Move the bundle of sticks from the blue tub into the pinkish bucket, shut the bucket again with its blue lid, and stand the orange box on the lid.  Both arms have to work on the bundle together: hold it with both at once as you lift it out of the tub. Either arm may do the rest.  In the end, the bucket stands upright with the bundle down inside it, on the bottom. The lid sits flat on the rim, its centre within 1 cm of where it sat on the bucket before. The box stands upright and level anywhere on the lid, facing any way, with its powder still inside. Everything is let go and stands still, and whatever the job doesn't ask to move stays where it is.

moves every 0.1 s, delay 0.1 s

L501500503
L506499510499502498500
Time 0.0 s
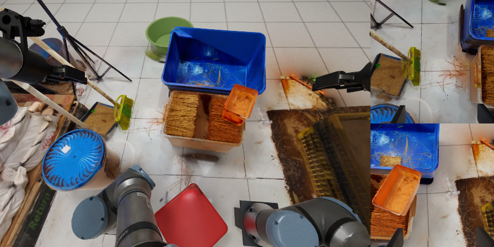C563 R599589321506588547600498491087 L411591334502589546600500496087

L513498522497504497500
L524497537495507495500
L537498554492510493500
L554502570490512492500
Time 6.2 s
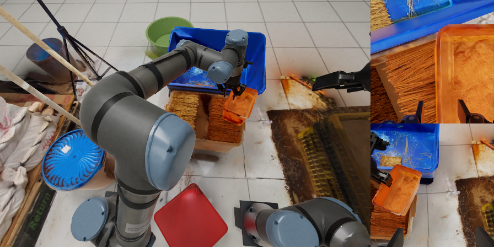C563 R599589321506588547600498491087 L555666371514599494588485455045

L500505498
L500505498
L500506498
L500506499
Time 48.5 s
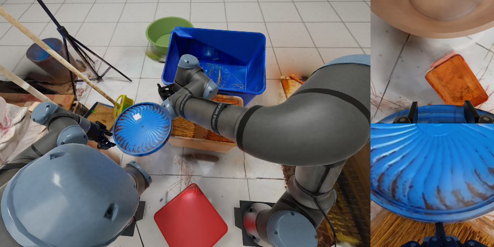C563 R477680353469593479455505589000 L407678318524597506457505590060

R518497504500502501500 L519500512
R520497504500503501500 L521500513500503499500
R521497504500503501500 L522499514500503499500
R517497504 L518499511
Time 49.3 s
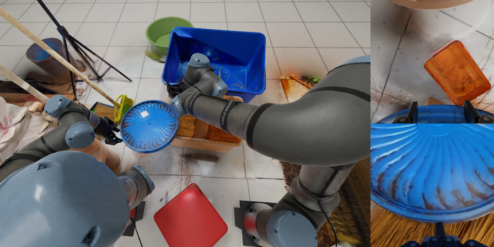C563 R487680355468593480459506591000 L415678323524597505461505592060

R517497503 L518500511
R517497503 L518499511500503499500
R518497503500502501500 L519499511500503499500
R520497504500503500500 L520499513500503499500
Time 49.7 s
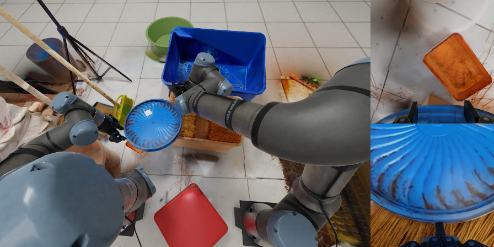C563 R492680356467592480461506592000 L419678326525597504463506593060

R521497504500503500500 L522499514500503499500
R517497504 L518500511
R517497504500502501500 L519500511500503499500
R518497504500502501500 L519500511500503499500
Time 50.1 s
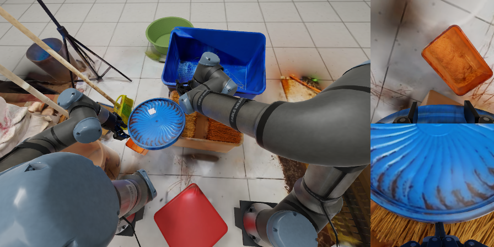C563 R496680357467593481463506593000 L423678328525597503465506594060

R520497504499503501500 L521499513500503499500
R521497504499503501500 L522499514500503499500
R517497503 L518499511
R518497503 L519499511500503500500
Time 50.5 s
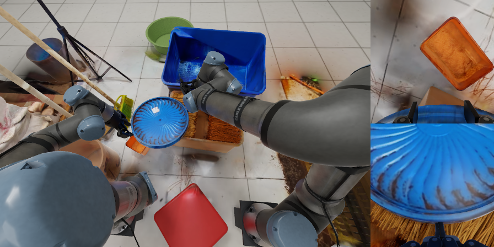C563 R501680359467592481465507594000 L428678331525597502467507594060

R518497503500502501500 L519500512
R520497504500503501500 L521500513500503500500
R521497504500503501500 L522500513500503499500
R516497504 L518500511
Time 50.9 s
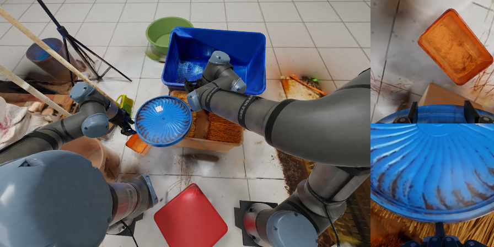C563 R506680359466592482467507594000 L432678334525597501469507595060

R517497504500502501500 L518499511500503499500
R518497504500502500500 L519499511500503499500
R519497504499503500500 L520499512500503499500
R521498504499503500500 L522499513500503499500
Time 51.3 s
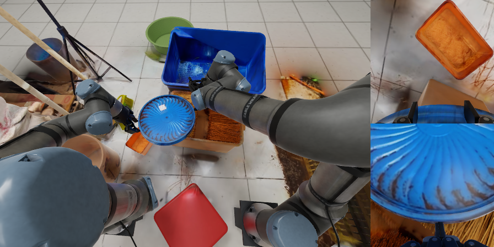C563 R510680361466592482469507595000 L436678336525597500471507596060

R517498503 L518499511
R518498503 L519499512500503500500
R518498504500502501500 L519499512
R520497504500503501500 L521499513500503500500
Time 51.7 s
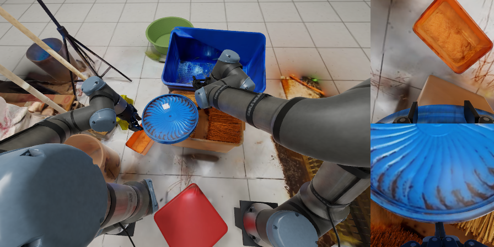C563 R515680362466592482471508595000 L440678339525597500473507596060

R521497505500503501500 L522500513500503499500
R517497504 L518500511
R517497504500503501500 L518500511500503499500
R518498503 L519500512500503499500
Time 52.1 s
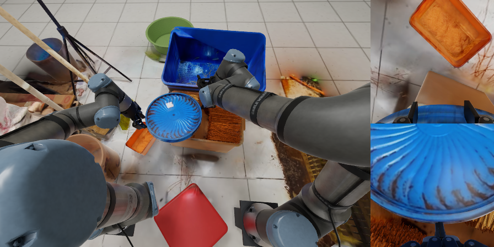C563 R520680363465592483473507596000 L444678342525597499476507597060

R520498504499503500500 L521499512500503499500
R521498504 L522499513500503500500
R517497503 L519499511
R517497504500502501500 L519499511500503500500
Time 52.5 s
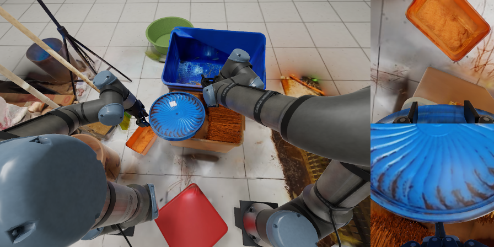C563 R525680363465592483475508597000 L448678344525597498478508597060

R517497504500503501500 L519500511
R518497505 L519500512500503499500
R518497504 L519500512500503499500
R517498504500502501500 L518500511
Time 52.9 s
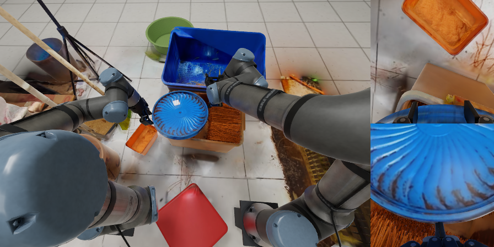C563 R529680365465592484477508597000 L452678347525597497480508598060

R513498502 L514500508
R511500502 L513501507
R510501502500502500500 L512503506
R510502502 L512504506500501500500
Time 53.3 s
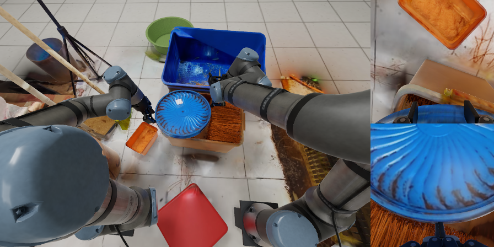C563 R532680365464592484479508597000 L455678349525597497481508598060

R510503503 L512504506
R509504503 L511504506
R508504502 L510504505500502499500
R507504502 L510504505
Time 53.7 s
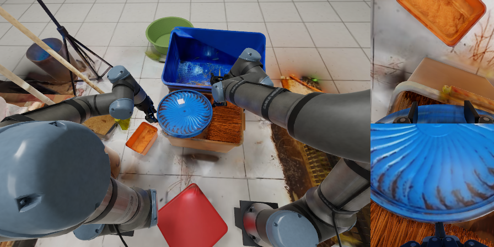C563 R535681366464592485480508598000 L458680350525597497482508598060

R507503502 L509504504
R506503502 L509503504
R506503502 L508503504
R504502502 L507502503
